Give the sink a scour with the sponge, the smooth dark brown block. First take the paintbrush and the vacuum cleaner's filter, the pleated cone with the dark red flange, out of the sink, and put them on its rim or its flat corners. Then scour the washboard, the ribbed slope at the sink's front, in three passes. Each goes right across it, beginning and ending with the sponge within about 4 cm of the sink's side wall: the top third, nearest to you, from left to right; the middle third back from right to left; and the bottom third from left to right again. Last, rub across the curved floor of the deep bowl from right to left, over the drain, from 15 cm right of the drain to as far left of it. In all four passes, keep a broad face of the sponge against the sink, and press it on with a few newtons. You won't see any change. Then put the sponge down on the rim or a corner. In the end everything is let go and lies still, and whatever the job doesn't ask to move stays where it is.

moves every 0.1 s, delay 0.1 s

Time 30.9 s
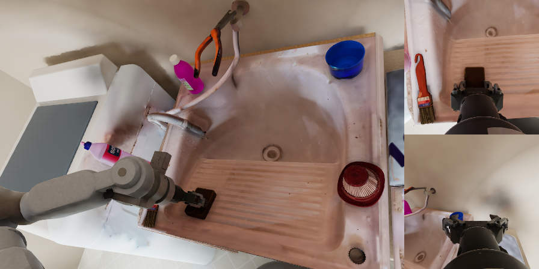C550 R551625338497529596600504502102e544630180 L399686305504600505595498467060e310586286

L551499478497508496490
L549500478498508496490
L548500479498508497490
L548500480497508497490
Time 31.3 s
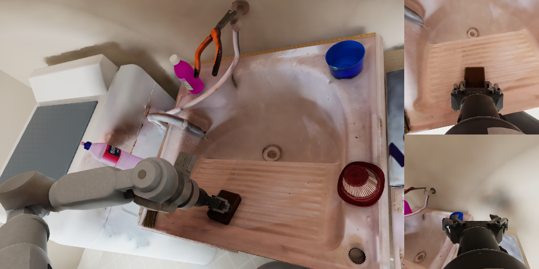C550 R551625338497529596600504502102e544630180 L419685299509600504590493458060e323596298

L548500481497507497490e542510531
L547500481498507497490e544505530
L547500481498508497490
L547501481498507497490
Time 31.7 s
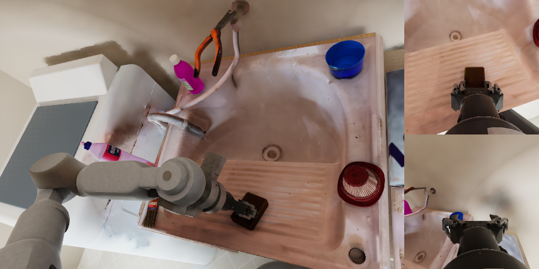C550 R551625338497529596600504502102e544630180 L438684294513599502585489449060e340601309

L546501482498507497490
L546501481497507498490e548497521
L545502481497507498490e550492521
L545501483498508498490
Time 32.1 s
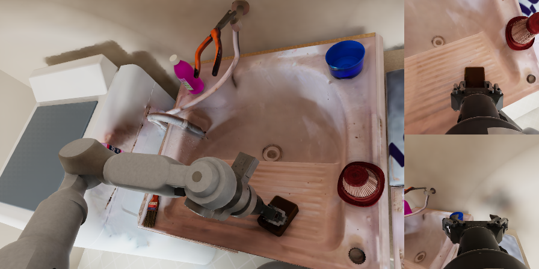C550 R551625338497529596600504502102e544630180 L457684289517599499580486441060e358604317

L540502483498507498490
L538501484498506498490
L525508506498503499490e522489507
L516514527e509484508
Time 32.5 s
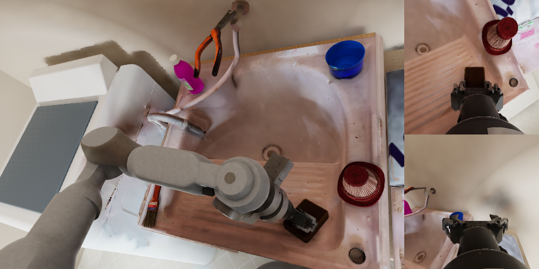C550 R551625338497529596600504502102e544630180 L473684284520598496573482434060e373604321

L509518543
L507520547
L485515537502496502490
L462509526502493503490
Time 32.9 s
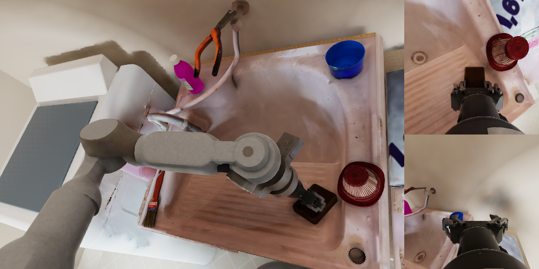C550 R551625338497529596600504502102e544630180 L478689297521598494573480434060e374600322

L449505516501493504490e460486498
L449504511501494504490e461485497
L449503510501493504490
L450503510500493504490
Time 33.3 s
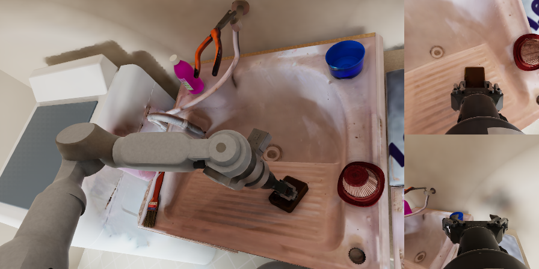C550 R551625338497529596600504502102e544630180 L461690305518598498580484442060e359596321

L449503511500494504490
L449503511501494504490
L449504510501494504490
L449504510500493504490
